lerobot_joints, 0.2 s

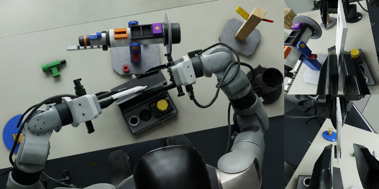R joints -41 -36 6 -20 35 31 72, 239 3 237, -8 99 -13, 96 11 27, 26. L joints -25 67 16 -36 -53 42 -61, 226 71 240, 21 -91 -35, -95 -12 -28, 4. Camera 77 42 933, 20 -4 -98, -21 -98 0
{"right_j1.pos": -41.1, "right_j2.pos": -36.0, "right_j3.pos": 5.6, "right_j4.pos": -19.9, "right_j5.pos": 35.2, "right_j6.pos": 30.9, "right_j7.pos": 71.8, "right_grip.pos": 31, "left_j1.pos": -24.9, "left_j2.pos": 66.5, "left_j3.pos": 15.8, "left_j4.pos": -35.7, "left_j5.pos": -53.0, "left_j6.pos": 41.9, "left_j7.pos": -61.5, "left_grip.pos": 5}

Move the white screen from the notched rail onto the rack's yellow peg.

{"right_j1.pos": -41.1, "right_j2.pos": -35.9, "right_j3.pos": 7.9, "right_j4.pos": -21.6, "right_j5.pos": 35.7, "right_j6.pos": 31.0, "right_j7.pos": 68.7, "right_grip.pos": 31, "left_j1.pos": -24.9, "left_j2.pos": 66.5, "left_j3.pos": 15.8, "left_j4.pos": -35.7, "left_j5.pos": -53.0, "left_j6.pos": 41.9, "left_j7.pos": -61.5, "left_grip.pos": 0}
